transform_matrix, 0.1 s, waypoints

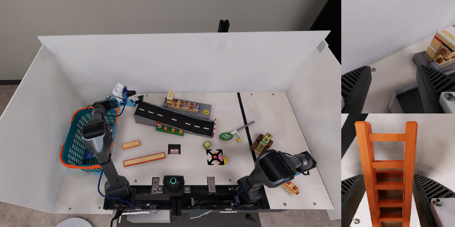R 70 -474 20, -1 2 -100, 64 -77 -2, 61. L 525 248 128, 65 -66 -38, -65 -74 18, 60. Camera -196 35 1006, 56 2 -83, 0 -100 -2
right matrix: 0.768 0.640 -0.005 0.070 0.640 -0.768 0.016 -0.474 0.006 -0.015 -1.000 0.020; gripper: 0.061
left matrix: 0.399 -0.648 0.649 0.525 -0.126 -0.739 -0.662 0.248 0.908 0.182 -0.376 0.128; gripper: 0.060

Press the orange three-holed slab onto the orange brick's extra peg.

right matrix: 0.769 0.639 -0.001 0.072 0.639 -0.769 -0.016 -0.477 -0.011 0.012 -1.000 0.015; gripper: 0.062
left matrix: 0.397 -0.649 0.648 0.526 -0.126 -0.738 -0.663 0.247 0.909 0.182 -0.375 0.128
